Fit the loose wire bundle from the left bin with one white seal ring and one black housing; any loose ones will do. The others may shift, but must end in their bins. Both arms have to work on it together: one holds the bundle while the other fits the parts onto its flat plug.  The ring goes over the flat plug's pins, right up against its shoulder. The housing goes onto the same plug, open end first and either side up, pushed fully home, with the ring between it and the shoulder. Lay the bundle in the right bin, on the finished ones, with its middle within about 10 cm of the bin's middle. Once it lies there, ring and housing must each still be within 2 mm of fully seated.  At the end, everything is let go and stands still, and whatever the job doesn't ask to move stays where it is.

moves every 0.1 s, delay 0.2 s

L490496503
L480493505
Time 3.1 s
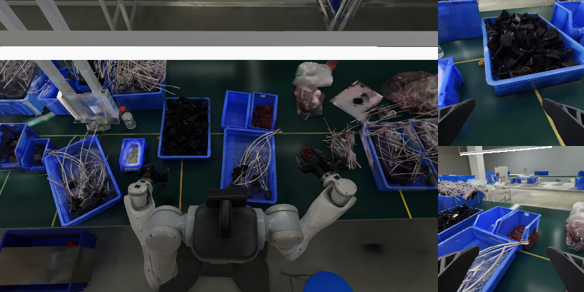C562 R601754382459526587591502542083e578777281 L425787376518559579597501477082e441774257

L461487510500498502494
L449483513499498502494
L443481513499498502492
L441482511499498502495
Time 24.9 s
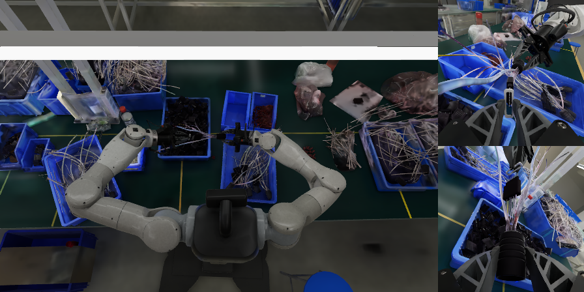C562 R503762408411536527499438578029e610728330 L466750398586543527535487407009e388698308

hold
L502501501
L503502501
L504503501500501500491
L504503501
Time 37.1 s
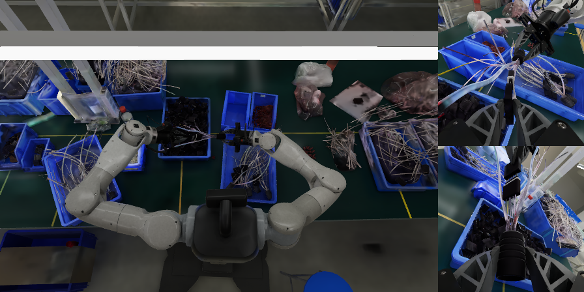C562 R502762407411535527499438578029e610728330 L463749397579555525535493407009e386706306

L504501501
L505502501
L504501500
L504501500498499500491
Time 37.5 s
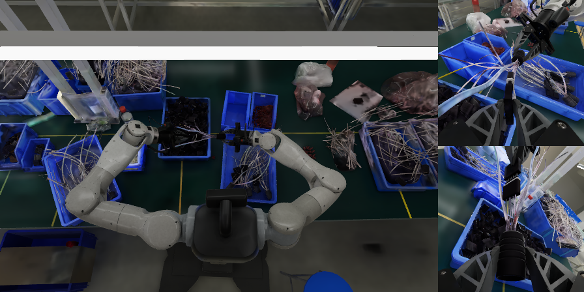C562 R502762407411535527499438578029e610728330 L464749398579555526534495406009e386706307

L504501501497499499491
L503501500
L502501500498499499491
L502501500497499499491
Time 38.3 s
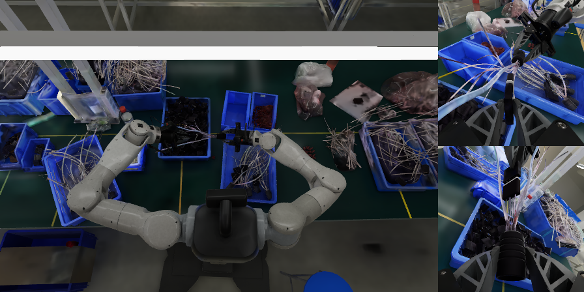C562 R503762408411536528499437578029e610728330 L466750399580555525534494406009e387706308

R498499499 L503500497501498500491
R498499499 L503499498496496499491
R498499499 L504499499495499498491
R498499499 L504499500495502498491
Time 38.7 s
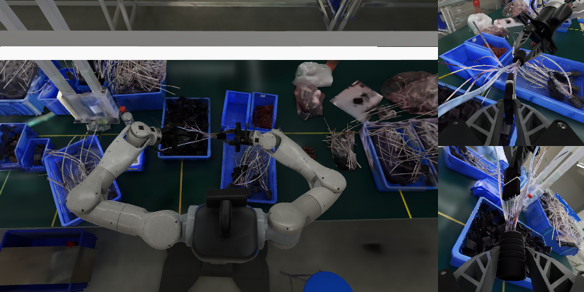C562 R503762408411536528499438578029e610728330 L466751399578555528536498407009e387706307

L504500500499503499491
L503500500503503500491
L502501500
L503501500500499500491
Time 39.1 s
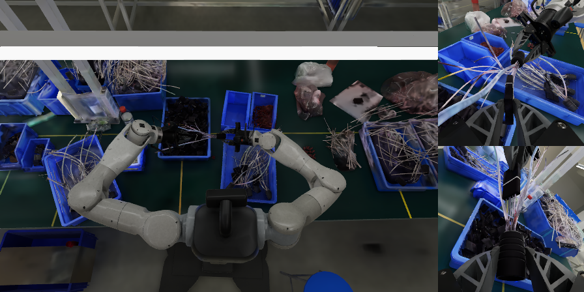C562 R503762408411535527499437578029e610728330 L468751399580555525534494406009e387705309

L503500499
L503500498
L502499498
L502499498
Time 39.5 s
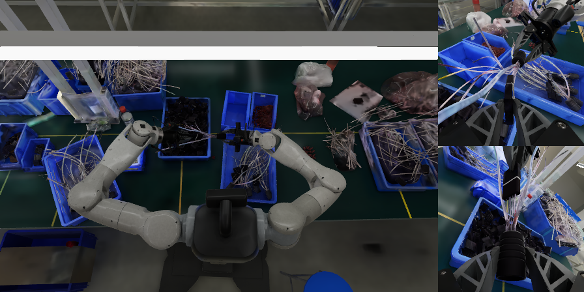C562 R503762408411536528499438578029e610728330 L468751399579555527535495406009e387706309

L502499498
L502499498
L502499498
L502499498
L501500499500500500514
L500500500500500500508
hold
R502500501
R502500501
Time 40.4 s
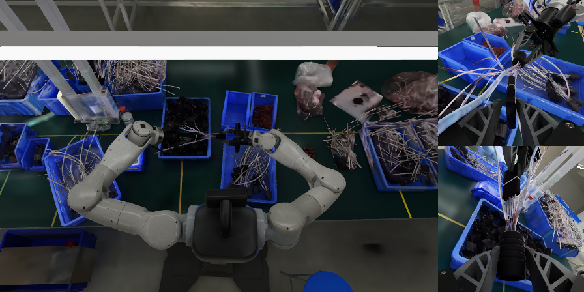C562 R502762407410535527499437578029e610728330 L468751399579555527535495406017e387706309

R501500501
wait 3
R501501502 L493497498
R501501502 L486494496
R511502504 L471488494
R520502505 L460482490
R538505510 L457479491
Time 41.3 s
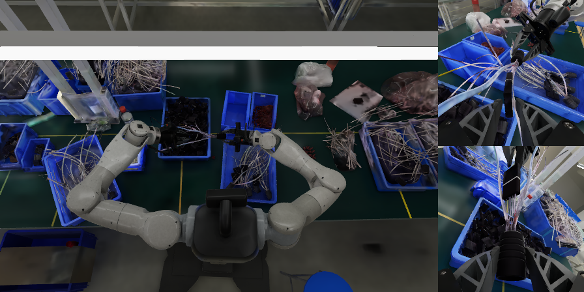C562 R503762408410535527499437578029e610727329 L464750397579555525534494406017e386706306

R548506511 L459479492
R550509500493512503490 L469484494
R544510486487521507490 L478488497
R536514470485522509490e525490448 L490494498
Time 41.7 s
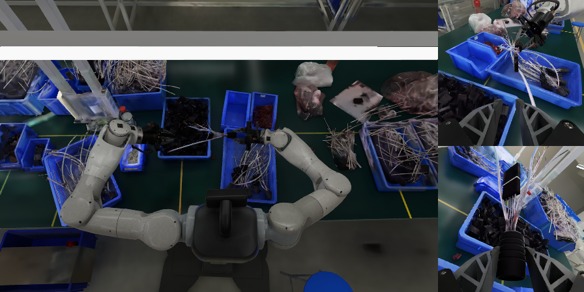C562 R519763411411535529502439579029e614725324 L448742393579555526534495406017e384707299

R532516465484523510490e520484448 L496498501
R529518463483524510490
R528519463483524509490
R524523461483523509490
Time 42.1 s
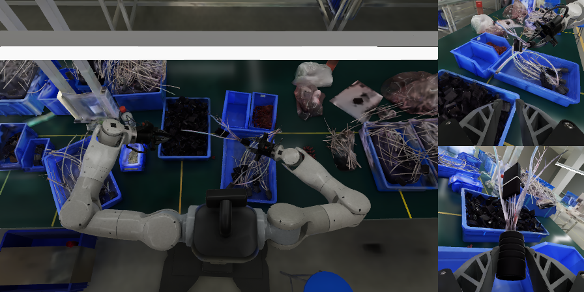C562 R536768401421532553540460583029e624719304 L444740393579555526535495406017e384707297

R522526462483523510490
R519530462483523510490
R517532463483524510490
R514532463483524510490
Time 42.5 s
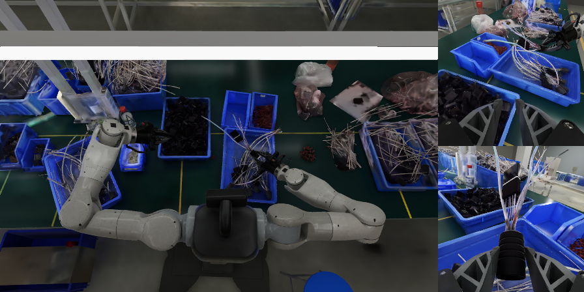C562 R548777387440536571572487568029e626709291 L444740393579555526535495406017e384707297

R512532463483524510490
R504530463486520509490
R497527463488515507490
R491523467490511506490
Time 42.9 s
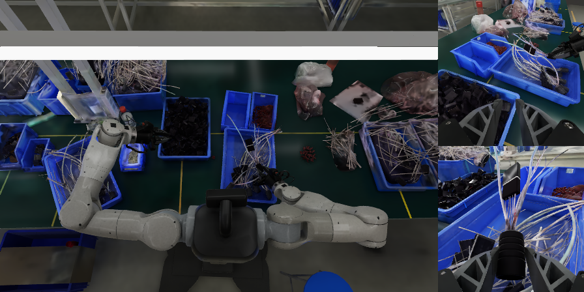C562 R555791372464547580593513534029e626707288 L444740393579555526535495406017e384707297

R488518472493509505490
R489512479495506503490
R492509485496504502490
R495503493
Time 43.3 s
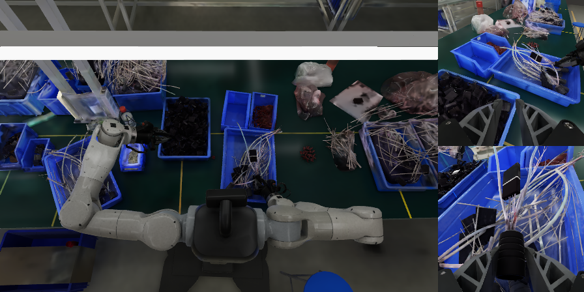C562 R552799361473555579596522518029e626711290 L444740393579555526535495406017e384707297

R496501497
R498499499
R498500499
hold
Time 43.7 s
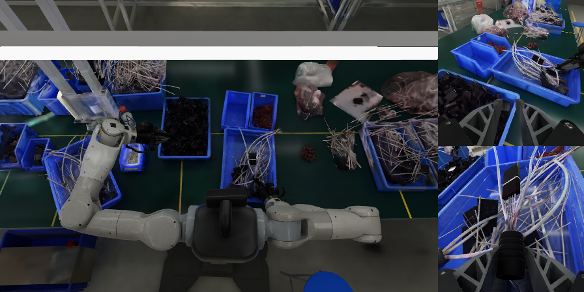C562 R552800359474556579596523516029e626713291 L444740393579555526535495406017e384707297

hold
R499501500
R500503500
R500505500
R500505500
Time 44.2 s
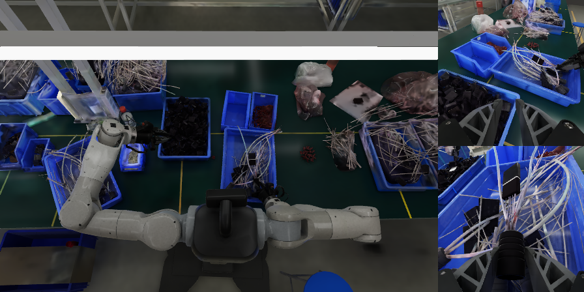C562 R551800359473555579596524516029e626714291 L444740393579555526535495406017e384707297

R500504500
R501505500
R501505500
R500505500
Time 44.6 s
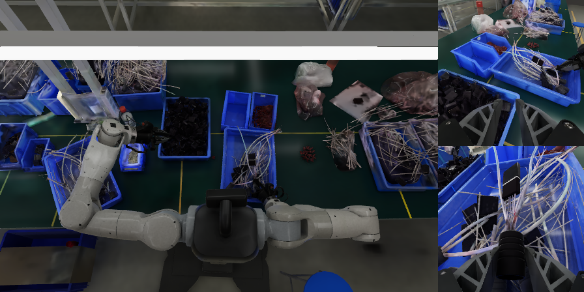C562 R551802359473555579596524516029e626715292 L444740393579555526535495406017e384707297

R499505500
R500504500
R500500500
R500500500
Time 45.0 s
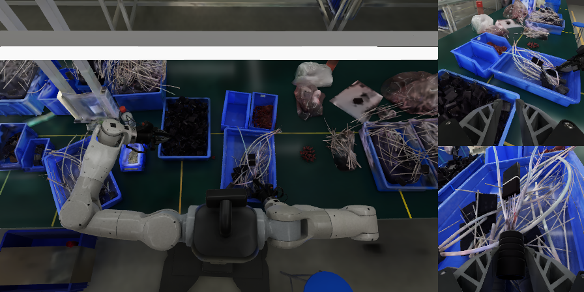C562 R551803359473555579596524516029e626716292 L444740393579555526535495406017e384707297

hold
hold
R501501500500500500515
R501501500500500500515
R500501500500500500512
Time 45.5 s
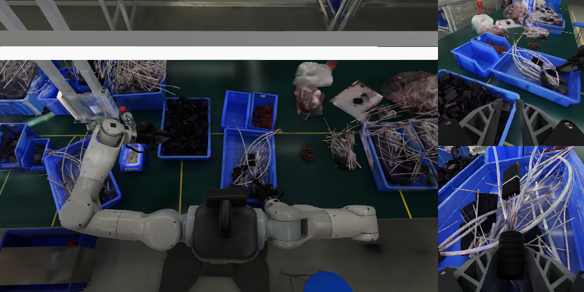C562 R551803359473555579596524516030e626716293 L444740393579555526535495406017e384707297

hold
hold
hold
hold
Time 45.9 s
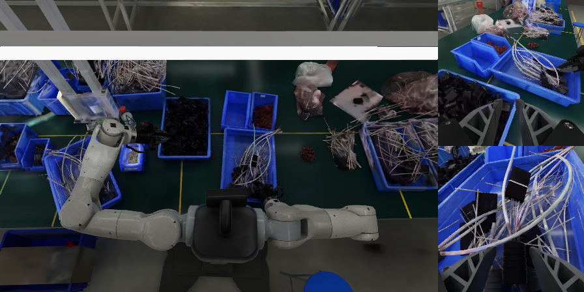C562 R551804359473555579596524516042e626716292 L444740393579555526535495406017e384707297

R502496495
R504493490
R512484493
R520476498
R521477504
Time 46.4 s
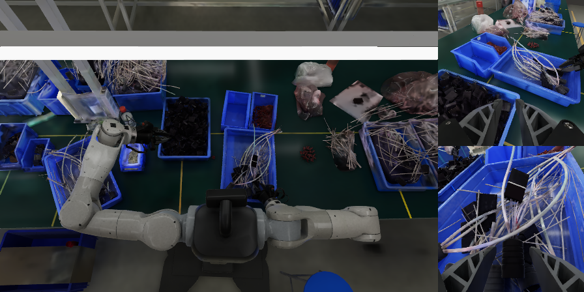C562 R553801357473555579596524516042e626712290 L444740393579555526535495406017e384707297

R516482506
R508490504
R502496502
hold
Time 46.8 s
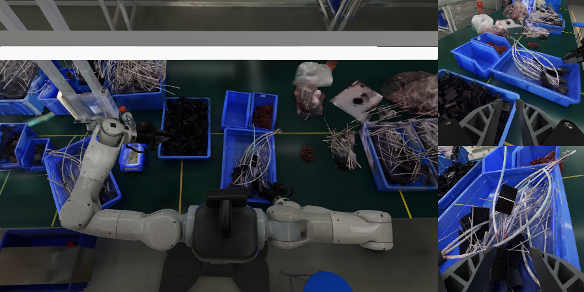C562 R560794358473555579596524516042e626701284 L444740393579555526535495406017e384707297

hold
hold
hold
hold
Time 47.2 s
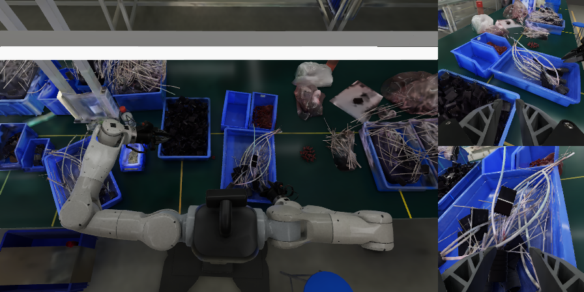C562 R560794358473555579596524516042e626700284 L444740393579555526535495406017e384707297

hold
hold
hold
hold
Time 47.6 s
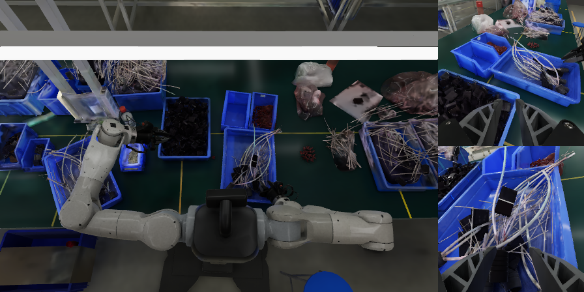C562 R560793358473555579596524516042e626700284 L444740393579555526535495406017e384707297

hold
hold
hold
hold
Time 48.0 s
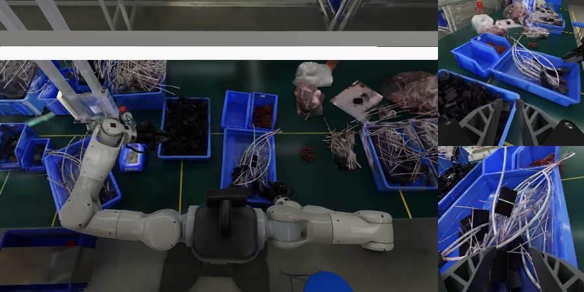C562 R560793358473555579596524516042e626700284 L444740393579555526535495406017e384707297

done
